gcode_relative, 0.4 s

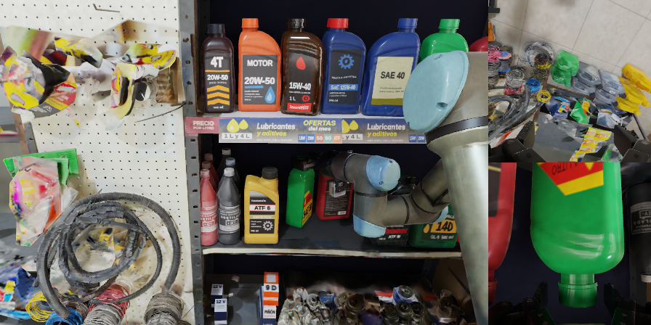R 759 -407 221, 96 17 -21, -18 98 0, 66. L 375 536 426, 48 -1 -88, 1 100 -1, 88. Camera -100 78 614, 87 -30 -39, -33 -95 0

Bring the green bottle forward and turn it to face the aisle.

T1 G91 G1 X-0.4 Y0.0 Z-0.1 A0.0 B0.0 C0.0 S26.4
